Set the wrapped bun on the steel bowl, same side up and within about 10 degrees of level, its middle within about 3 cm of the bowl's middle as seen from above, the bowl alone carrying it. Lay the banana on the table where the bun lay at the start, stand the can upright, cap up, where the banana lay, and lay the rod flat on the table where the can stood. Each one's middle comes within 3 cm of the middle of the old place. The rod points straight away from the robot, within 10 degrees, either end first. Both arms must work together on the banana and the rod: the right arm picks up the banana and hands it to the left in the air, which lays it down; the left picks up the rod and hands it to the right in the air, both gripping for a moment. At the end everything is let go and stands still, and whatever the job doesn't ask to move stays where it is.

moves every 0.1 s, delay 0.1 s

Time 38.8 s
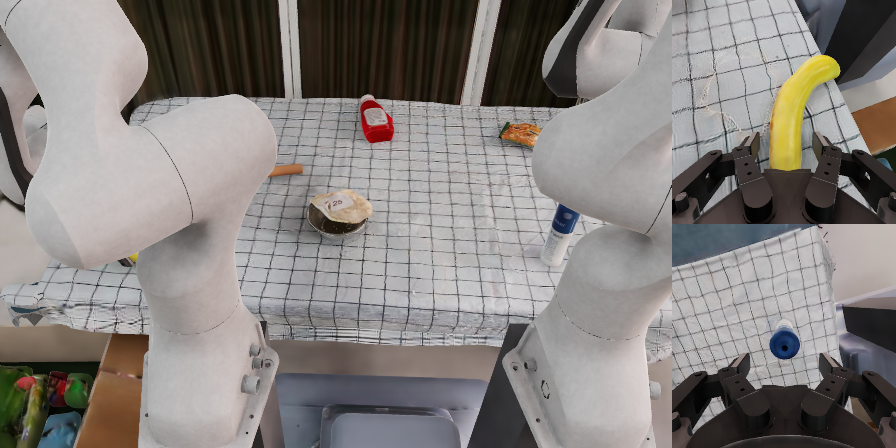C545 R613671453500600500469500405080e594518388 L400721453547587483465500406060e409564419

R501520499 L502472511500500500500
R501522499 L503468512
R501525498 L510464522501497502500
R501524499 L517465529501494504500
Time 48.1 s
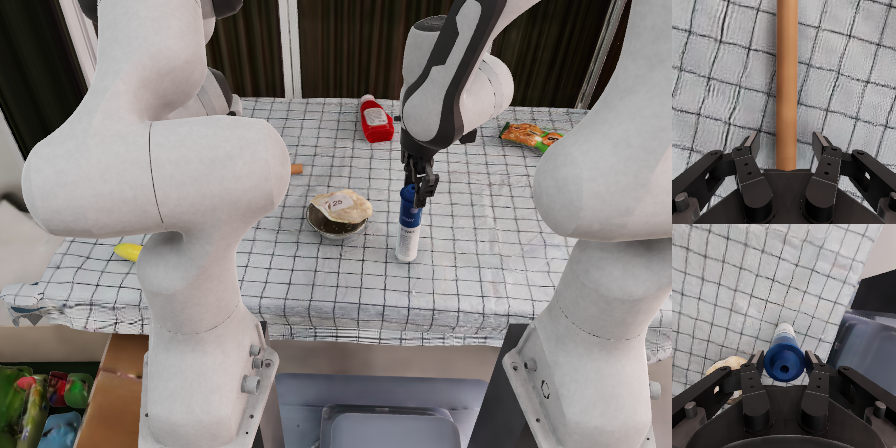C545 R538684455500600499524499403047e573527406 L437723517521598504519500402060e444576440

R497504505
R497504505
R497502505
R497499505
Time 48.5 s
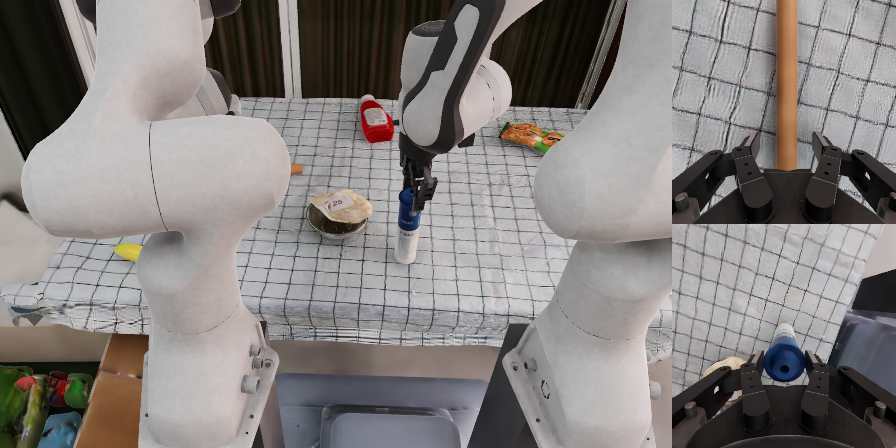C545 R537686455500600499524499403047e572528407 L437723517521598504518500402060e444576440

R497497504
R498497504
R498497504
R498497504
R498497504
R498497504
R498497503
R499498502
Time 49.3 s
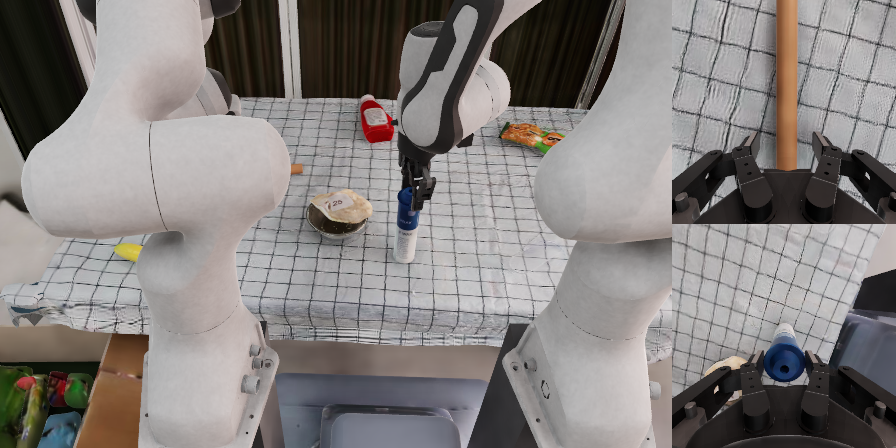C545 R537686456499600500524500403047e572529408 L437723517521598504518500402060e444576440

hold
hold
hold
R501499500500500499525 L500500500500500500460
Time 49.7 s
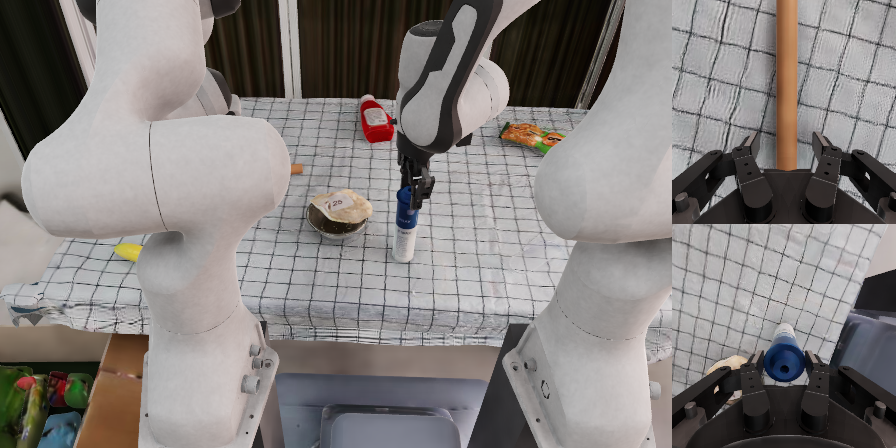C545 R536686456499600500524500403047e572529408 L437723517521598504518500402060e444576440

R501499500500500499525 L500500500500500500460
R501499500500500499525 L500500500500500500460
R501499500500500500518 L500500500500500501460
R501499499499500500506 L500500500500500501470
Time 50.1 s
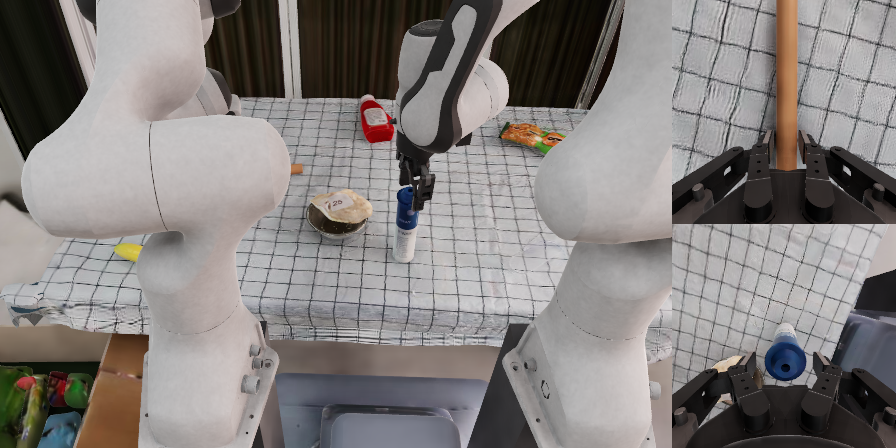C545 R536686456500600501524501403069e572529408 L437722517521598504518500402027e444576440

R502499498 L500500499499500500477
R502499498 L500500499499500500477
R502500497 L500500499499500500477
R502500497
R502500497
R502500497
R502500497
R502496498 L501492499
R502492498 L502484499
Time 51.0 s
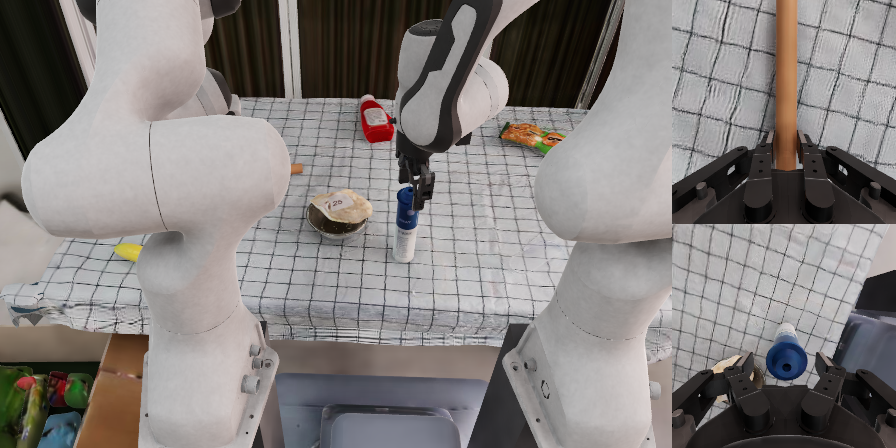C545 R536686457500600501524501403072e572529408 L437722517521598504518500402023e444576440

R501486500 L508471497
R501481502 L515458494
R502478504 L518453490
R502473510500499501500 L526451483498498500490
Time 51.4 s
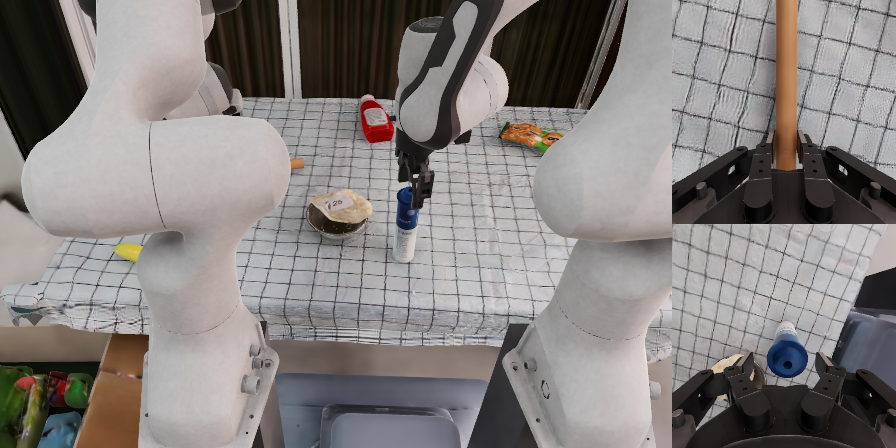C545 R536684457499600500523500403072e573528407 L439718519521598505517502402023e445573439

R501470515499498503500 L531453476498496501490
R501468519499498504500 L536455472498496501490
R503475514499498503500 L526466475498496501490
R502478518499498504500 L527470475499496501490
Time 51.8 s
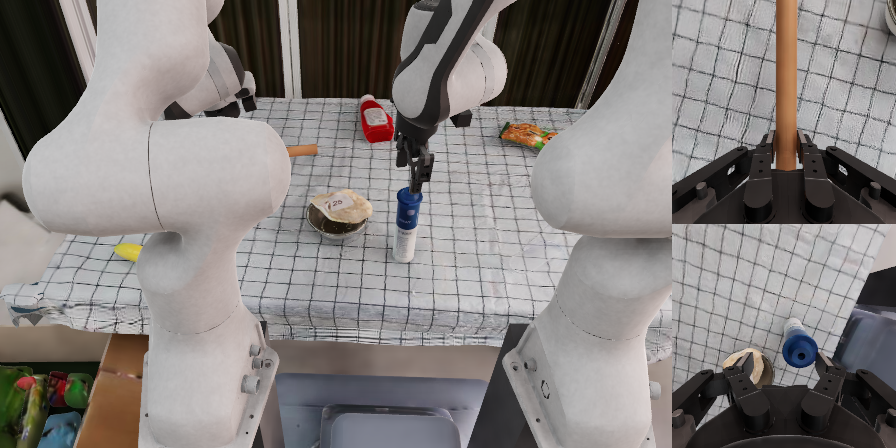C545 R535678462495600499524501403072e576526405 L448708517522598505518501402023e449563436

R500481520498498505500 L529473475499496501490
R498481525497497506500 L534473474500495502490
R498485520497498505500 L527477478500496502490
R496489523497498506500 L532477478500496501490
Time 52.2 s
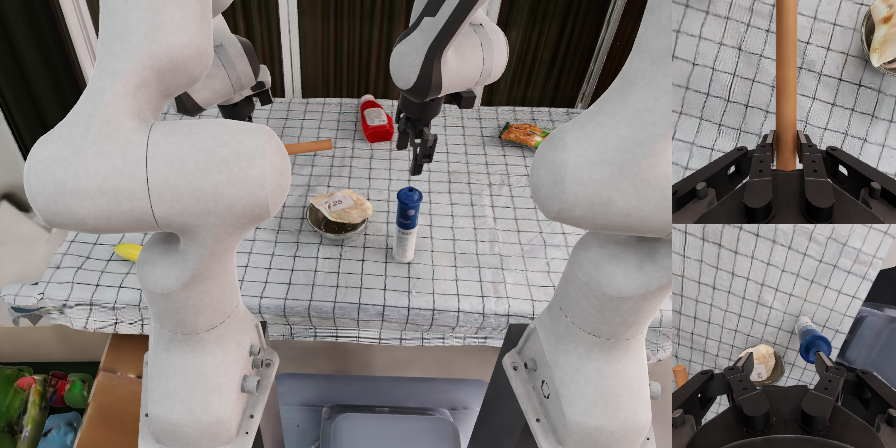C545 R535673469491600499525501403072e580525405 L457703513521598504521500402023e454557434

R494493524497498507500 L534477477500496501490
R492495529496497509500 L538476476500496501490
R492498522496497507500 L529479479501496501490
R491500525496498508500 L531479478501496501490
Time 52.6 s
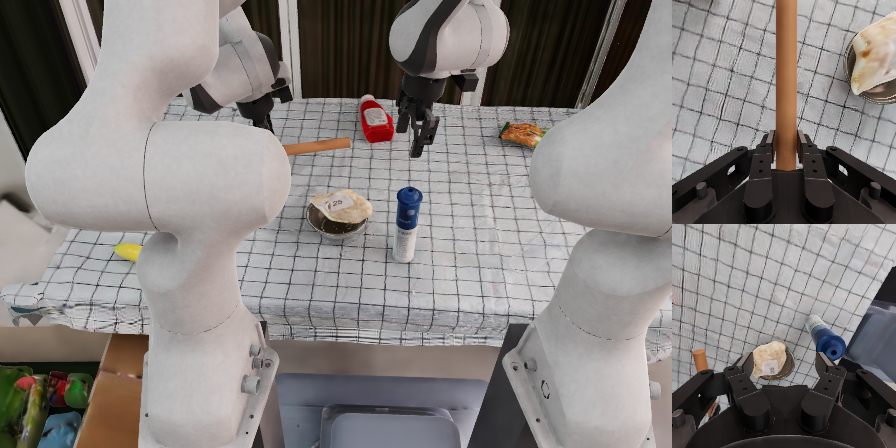C545 R535669478485599497526501404072e583527407 L469698509521598504523499403023e460552431

R490502527496498509500 L533478477501496501490
R488501531496497510500 L537477475500495501490
R490501524496498508500 L529479478500496501490
R489504526496498509500 L531479478501496501490
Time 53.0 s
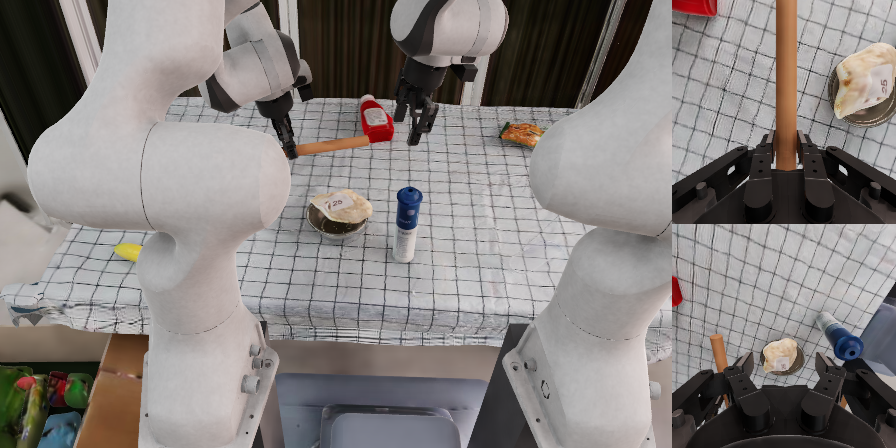C545 R534669485480598496527501404072e586530411 L478696506521598504525499403023e464549429

R488506527496497509500 L532478477501496501490
R486508531496497511500 L536477476501495501490
R488507524496498509500 L527480479501496501490
R487512523496498509500 L529479478501496501490
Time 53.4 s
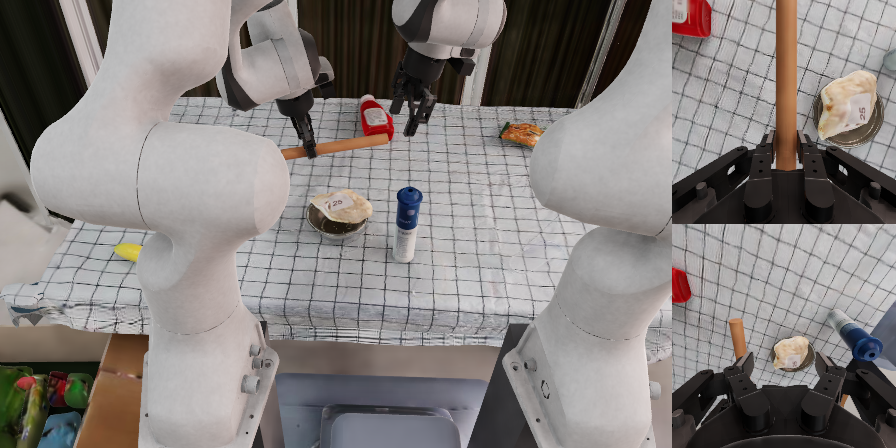C545 R532670494474596493528501404072e589536417 L490692502520598505527499404023e470545426

R486516521496497509500 L531479477501496500490
R485518521496497510500 L532479477501496500490
R486515518497498509500 L527480479501496501490
R487518514498498507500e501524518 L515483483501497501490
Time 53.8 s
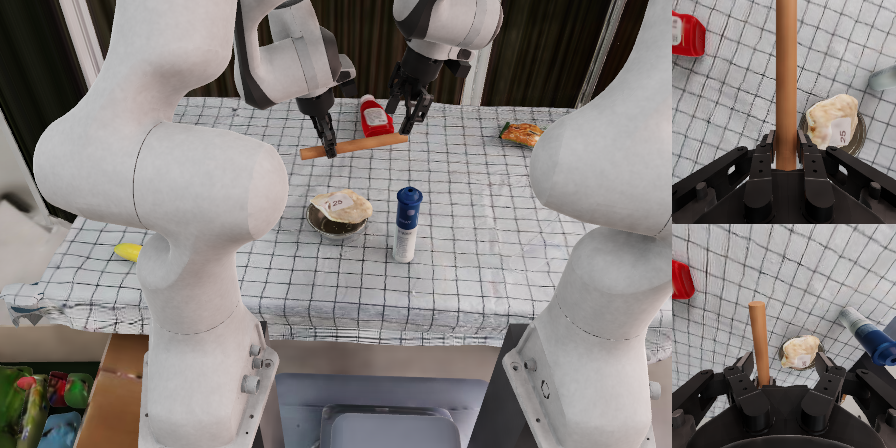C545 R531675500469594490529500404072e591543423 L500689499521598505529499404023e474543423

R487518511498498505500 L504487487
R488518508498498504500 L496489490
R490514506499498503500 L493491491
R491513505 L493491491
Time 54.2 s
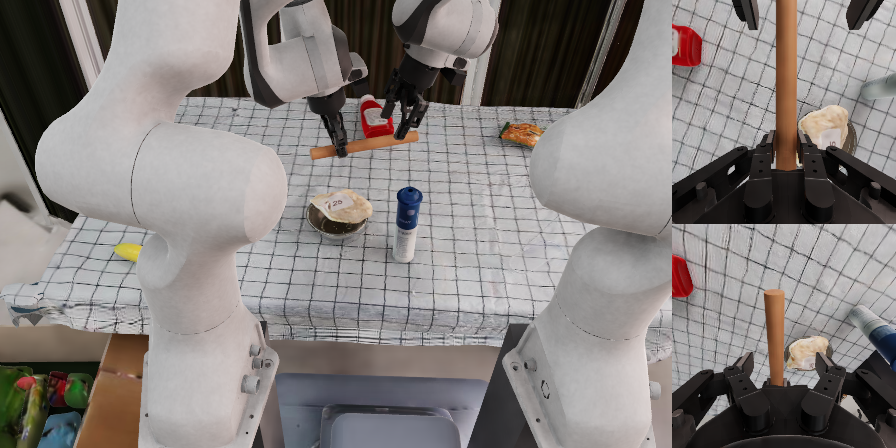C545 R529680502466593489529500404072e592548427 L503688498521598505529499404023e476542422

R492511504 L494491491
R493510504 L494491491
R494509504 L494490491
R494510504 L495491491
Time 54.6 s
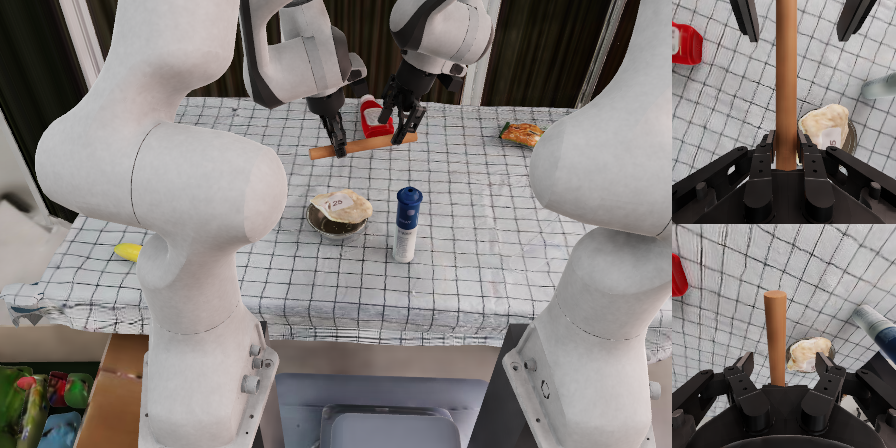C545 R528683503465593488530499405072e592551429 L502688498520598506530500404023e475541421

R494510503 L497492493
R494510504 L498494495
R494507504 L499496497
R495505504 L499498497
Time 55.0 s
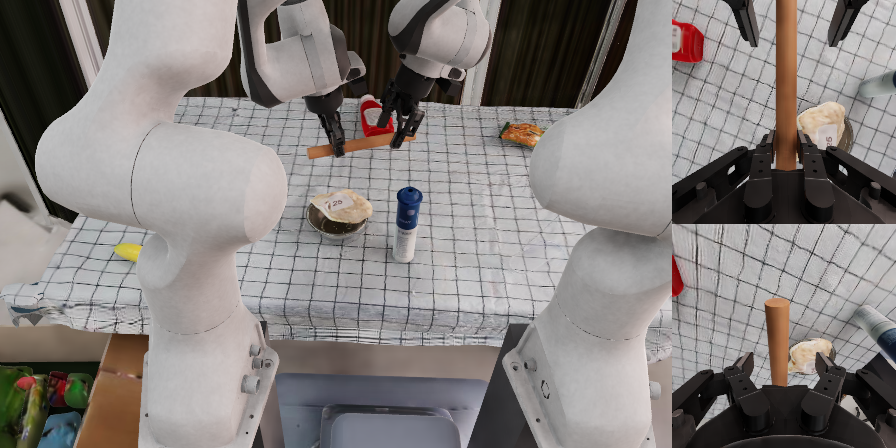C545 R527685502465593487530498405072e591553430 L501686496520598506530500405023e475540420

R495503505 L499498498
R496502505 L499498498
R496502505 L499498498
R496502504 L499498498
R496502504 L499498498
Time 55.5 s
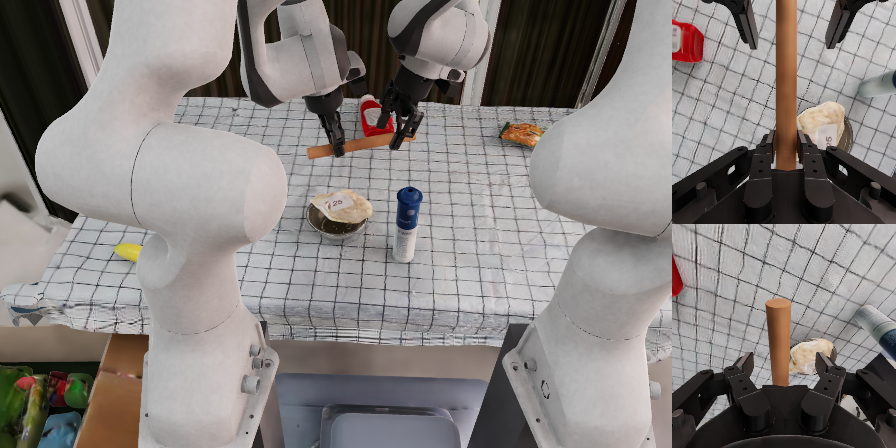C545 R527686503465593488530499405072e591553430 L501686496520598506530500405023e475540420

R496502503 L499498498
R497501503 L499498498
R497501502 L500498498
R497501502
